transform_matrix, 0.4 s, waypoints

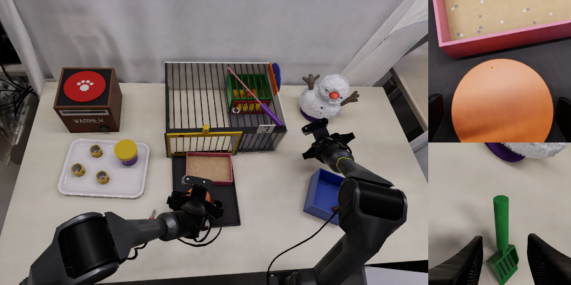R 435 -484 92, 50 -47 -73, 16 -78 61, 40. L 259 -40 27, 49 -11 -86, -24 -97 -1, 99. Camera 3 3 867, 48 -11 -87, -3 -99 10
right matrix: 0.852 0.159 0.498 0.435 0.420 -0.776 -0.470 -0.484 0.312 0.610 -0.729 0.092; gripper: 0.040
left matrix: 0.838 -0.241 0.490 0.259 -0.215 -0.970 -0.111 -0.040 0.502 -0.013 -0.865 0.027; gripper: 0.099

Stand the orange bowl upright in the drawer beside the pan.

right matrix: 0.853 0.166 0.495 0.433 0.421 -0.779 -0.464 -0.483 0.308 0.604 -0.735 0.091
left matrix: 0.840 -0.233 0.490 0.262 -0.203 -0.972 -0.115 -0.040 0.503 -0.002 -0.864 0.027; gripper: 0.092
